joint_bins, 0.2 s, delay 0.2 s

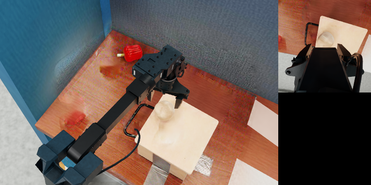R joints -2 12 -10 1 89 -19, 347 -13 190, 1 0 -100, 31 -95 0, 56. Camera 4 -193 879, 40 30 -87, 59 -81 0

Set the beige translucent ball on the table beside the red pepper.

127 129 129 128 127 123 253
